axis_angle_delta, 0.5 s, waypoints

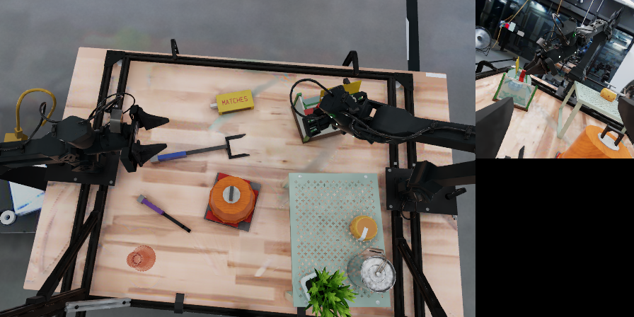R 189 -181 131, 56 32 -76, -50 86 0, 34. L 46 223 228, 20 -98 9, -89 -15 43, 80. Camera -200 25 1005, 25 2 -97, 9 -100 1

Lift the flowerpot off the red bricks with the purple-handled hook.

right position: 0.8 0.5 -1.2; rotation: -0.58 -0.04 0.81 0.4
left position: 0.0 0.0 0.0
